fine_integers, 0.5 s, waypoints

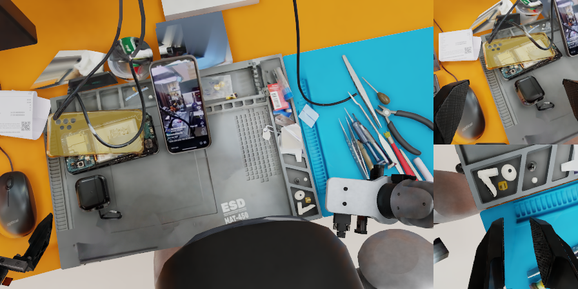R 94 -180 46, 19 38 -90, 95 -30 8, 22. L 162 273 173, 74 -33 -59, -38 -92 4, 82. Camera 104 18 698, 17 -4 -98, -21 -98 0
9351,-17954,4619,-23164,-17316,-5803,2152,16206,27317,17298,25829,-4888,12977,8220

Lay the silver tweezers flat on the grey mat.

10209,-21699,4557,-27708,-8989,-8460,2158,16203,27328,17301,25839,-4894,12976,8220
